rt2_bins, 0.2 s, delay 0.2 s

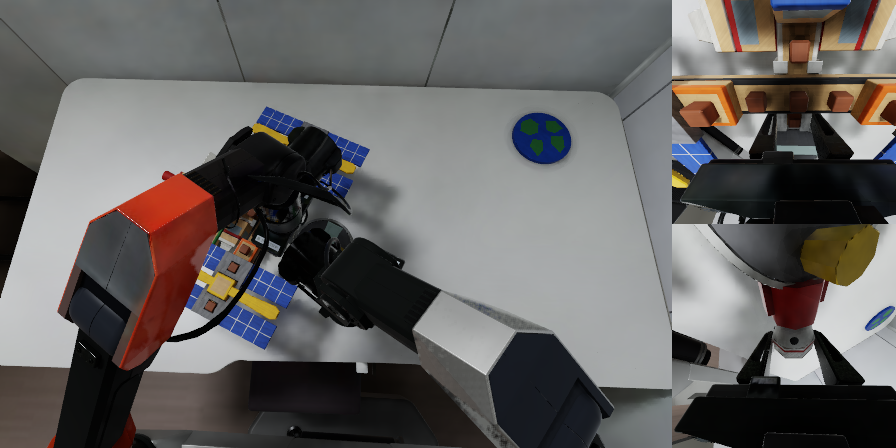R 294 -46 77, 30 -30 -91, 85 -35 40, 50. L 364 119 74, 4 7 -100, 93 -37 1, 38. Camera 178 23 690, 32 2 -95, 8 -100 0

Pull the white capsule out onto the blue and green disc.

0 127 126 128 128 128 128 237 129 127 128 128 128 128 254
